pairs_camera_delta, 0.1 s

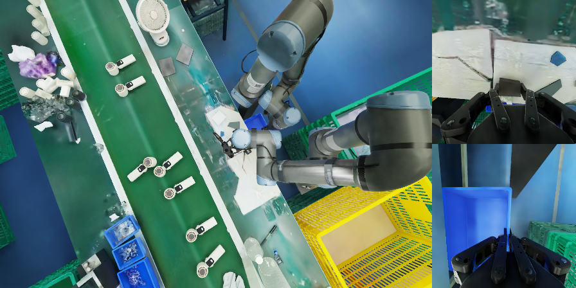R 303 -95 1159, -11 8 99, 89 -44 13, 4. L 143 -7 1062, 15 5 99, -53 -84 12, 53. Camera 1071, 0 -15 -99

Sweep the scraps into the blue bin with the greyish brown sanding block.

R: rotation rx=+0.0 ry=+0.1 rz=+0.0 grip=-4 | L: position x=+12 y=-7 z=+1 grip=-40
